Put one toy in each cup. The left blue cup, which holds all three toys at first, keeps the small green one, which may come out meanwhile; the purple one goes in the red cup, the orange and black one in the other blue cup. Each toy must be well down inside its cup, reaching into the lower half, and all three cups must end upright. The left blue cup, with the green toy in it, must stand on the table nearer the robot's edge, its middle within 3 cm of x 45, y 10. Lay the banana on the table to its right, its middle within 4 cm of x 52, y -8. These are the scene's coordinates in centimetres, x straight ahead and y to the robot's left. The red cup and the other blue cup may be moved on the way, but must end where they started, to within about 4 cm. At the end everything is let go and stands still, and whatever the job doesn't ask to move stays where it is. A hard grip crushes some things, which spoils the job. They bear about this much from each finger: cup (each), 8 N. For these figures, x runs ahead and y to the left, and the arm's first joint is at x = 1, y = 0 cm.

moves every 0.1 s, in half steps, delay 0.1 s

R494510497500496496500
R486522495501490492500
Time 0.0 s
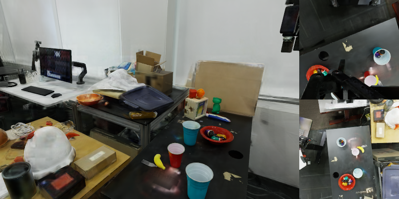C521 R595516372502600496420499440087e670428286

R471548489502478482500
R455572488503468472500
R439602486506454462500
R427620485504448456500
R421630486505442452500
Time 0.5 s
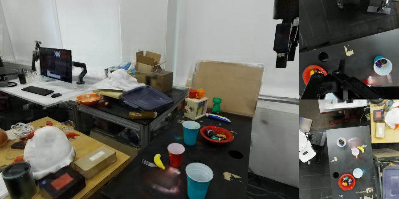C521 R588529368519598500434512426087e661426294

R415632490505442450500
R410632493505444450500
R406632495505444450500
R404634497505446452500
R404636497505446450500
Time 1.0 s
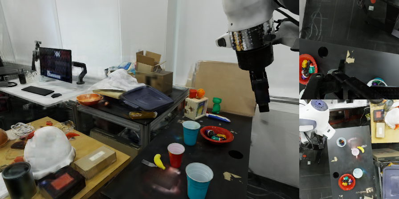C521 R575553363545588516474530408087e636428311

R408636495505448448500
R408636495505448448500
R408638495507448448500
R410638495507448448500
R412638497509446449500
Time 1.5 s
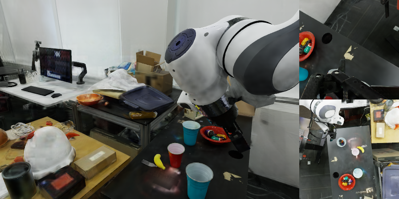C521 R561578360560571538519533408087e606445325

R412640499507446446500
R415640504507444446500
R415642508507444446500
R419642510509444447500
R422642513509444447500
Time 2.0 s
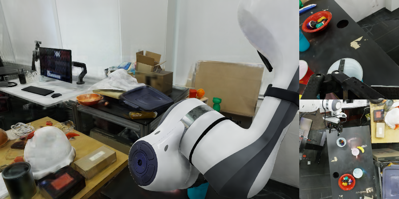C521 R549604358560550562560524423087e582474323

R432636517509446449500
R438630520509450453500
R451610525510458459500
R463590529509464465500
R471562527509474475500
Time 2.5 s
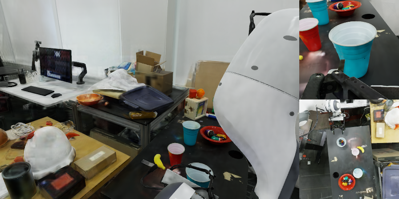C521 R541628359548533581585506447087e573502314

R478540524506482480500
R480516518505488488500
R481502512505494492500
R483492508505496494500
R485490507504496496500
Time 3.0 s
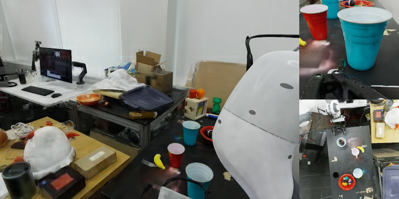C521 R540634362545529585588501453087e573513311

R489492507502496496500
R491492505502496496500
R493494505
R496496504
hold
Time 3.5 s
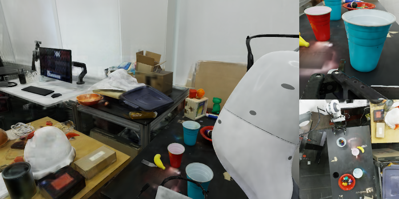C521 R538633362544528586589500454087e573513310

hold
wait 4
R503502506
R507502513
R513506527
R518512540
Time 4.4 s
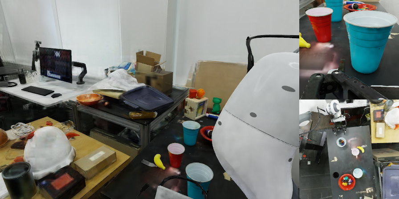C521 R538632364544526586589500455087e573514311

R527518551
R533524555
R537528558
R537528556494502501500
R535526550494502503500
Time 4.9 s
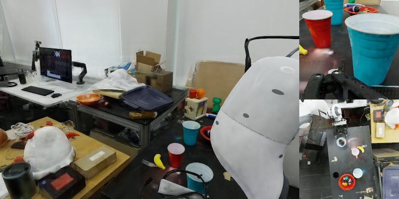C521 R542635374544524586589500454087e573515314

R532524541494500503500
R529522535494500503500
R527520529496500504500
R522516520496500504500
R521516516495500506500
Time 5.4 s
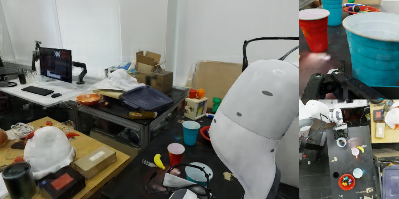C521 R546637381545524586589499454087e574516317

R515514508493500505500
R514512503493500505500
R512510499493500505500
R512508499495502506500
R512508499495502506500
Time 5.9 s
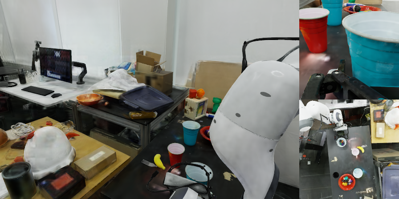C521 R547638383544524586589499455087e574516318

R512508499495502506500
R512506499495502506500
R508502499
R504496498
R500492496
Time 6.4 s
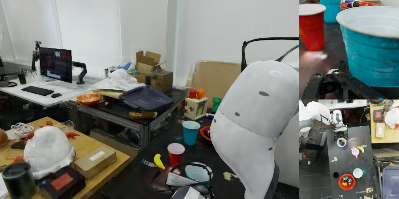C521 R548639383544527586589500454087e574515319

R498494496
R498496496
hold
hold
hold
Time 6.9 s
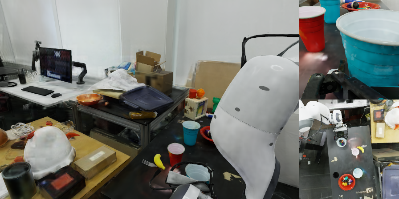C521 R548638382544527586589500454087e574514319

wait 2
R500496500504500498500
R500490500506500497500
R500480502513500493500
R500470502517500490500
R498462500521498488500
R494460499525498486500
R492460499523498488500
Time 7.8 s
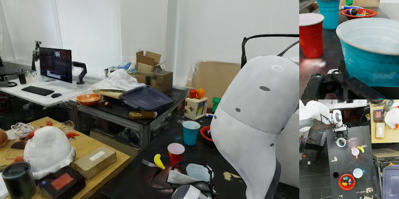C521 R550634383546520587589500453087e574514318

R490460501523498488500
R490462501517498492500
R490464501515500493500
R492468501511500495500
R492468501511500495500
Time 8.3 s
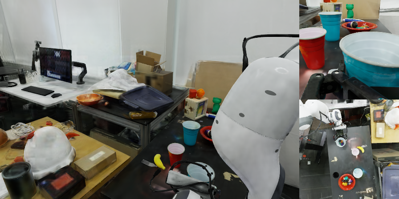C521 R549629383545513588589500454087e573514316

R492472499509500495500
R492476499509500495500
R492478497507500495500
R492480497507500495500
R494480497506500497500
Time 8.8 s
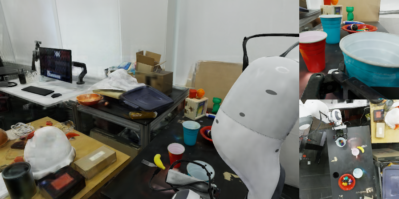C521 R549628383545512588589501454087e573514315

R494480497506500497500
R494484497504500496500
R496490496
R498496498
hold
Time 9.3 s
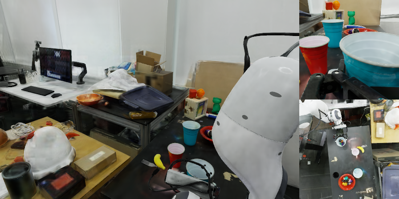C521 R548625383544508589589501455087e573513314

hold
R502504502
R502504502
R502506500
R502506500
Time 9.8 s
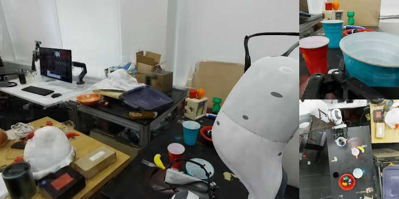C521 R548625383545508589589500455087e573513314

R502506500
R502506500
R500506500
R502506500494502497500
R502506498491502493500
R504506496481502484500
R505506494472502475500
R507500493465502464500
R507492491462502456500
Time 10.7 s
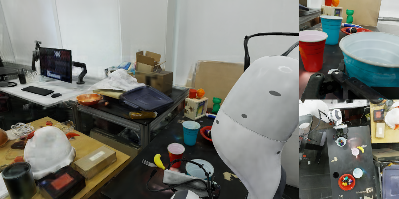C521 R549626382547510588588485455087e573513315

R509486489461502450500
R511484487459502446500
R513488487459502444500
R513492487461500444500
R513500487461500442500
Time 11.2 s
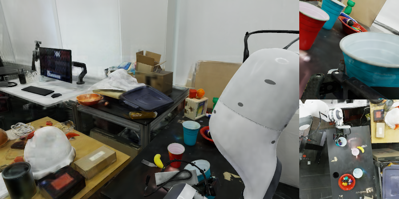C521 R551625381552514584575446462087e573512317

R511504487463500442500
R509508487463502442500
R507512489463502442500
R507510491464502440500
R507508493466502440500
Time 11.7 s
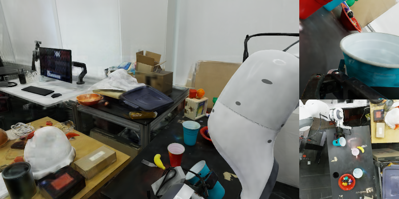C521 R552626379557513581549415479087e574514318

R507506493465502442500
R505506492467502445500
R505508492471502451500
R503508492474502457500
R503510494476502461500
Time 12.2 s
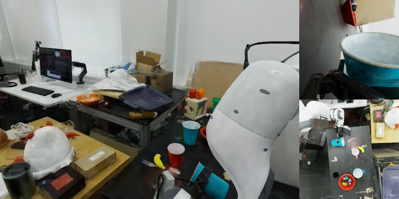C521 R554626379561509579518402497087e574519318

R503508494477502464500
R502506496479502466500
R502504496481502468500
R500504496483502470500
R500504496484502474500
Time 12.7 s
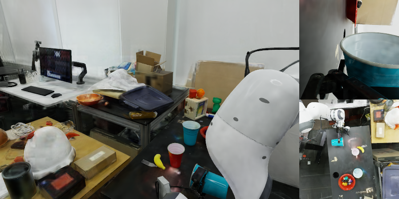C521 R554627378562506578496401511087e575522318

R498502496490502481500
R498502496493502485500
R498502496495502491500
R498502496497502494500
R498500496
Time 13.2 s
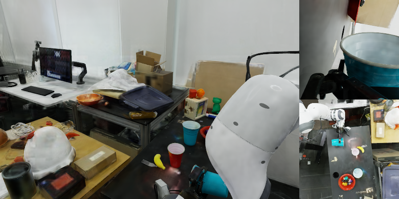C521 R554627378563505577488402516087e576525317

R498500496
hold
hold
hold
hold
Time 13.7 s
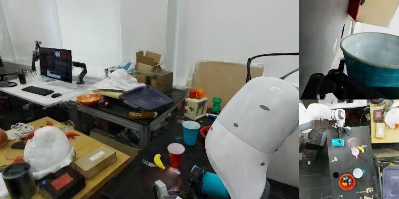C521 R554627378564504577487402516087e576526317

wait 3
R502498500
R502496500498498498500
R502494500496498496500
R502490498497498494500
R504488498495498491500
R504486498493498489500
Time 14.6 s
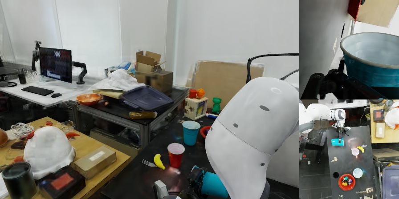C521 R554627378565504576485403517087e576526317

R504486498493498489500
R504488498493498491500
R504490498495498493500
R506492499496498496500
R506494499
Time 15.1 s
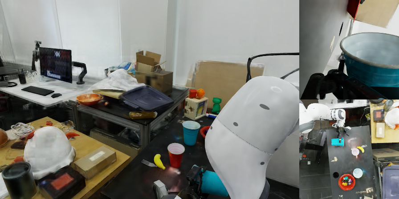C521 R554625378565503576482404519087e576526317

R506494499
R506494499
R506494499
R504496500
hold
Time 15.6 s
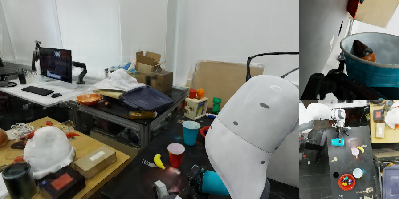C521 R555625377565502576480404520087e576525317

hold
R496500504
R496502504
R494502503
R496504504
